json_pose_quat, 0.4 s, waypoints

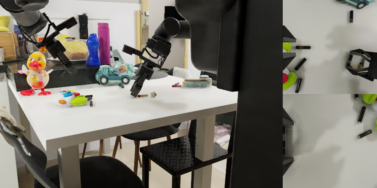R 372 69 17, 21 42 -88, 89 -45 0, 56. L 447 302 119, -6 -56 -82, -99 11 0, 19. Camera -587 600 272, 84 -50 -23, -51 -86 0
{"right": {"position": [0.372, 0.069, 0.017], "rotation": [0.127, -0.827, -0.508, -0.207], "gripper": 0.056}, "left": {"position": [0.447, 0.302, 0.119], "rotation": [0.220, 0.638, -0.711, 0.200], "gripper": 0.019}}

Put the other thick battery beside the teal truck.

{"right": {"position": [0.372, 0.070, 0.016], "rotation": [0.128, -0.827, -0.508, -0.206], "gripper": 0.011}}
